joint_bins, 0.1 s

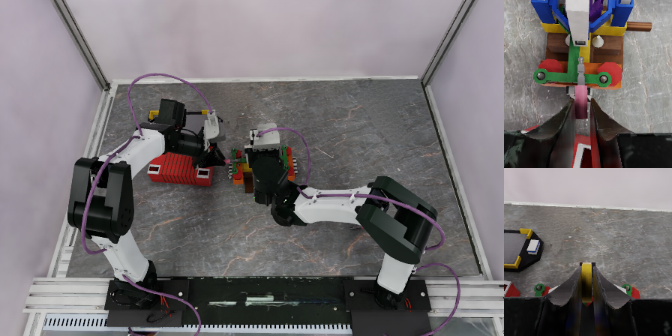R joints 58 102 54 47 54 0, 358 7 203, 100 6 0, 6 -100 2, 9. L joints -10 102 67 -30 55 59, 351 120 109, 11 -85 -52, -99 -13 0, 12. Camera -172 6 956, 50 3 -86, 1 -100 -3

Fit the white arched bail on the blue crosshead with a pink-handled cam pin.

127 126 129 124 128 129 21 126 129 129 129 127 128 0
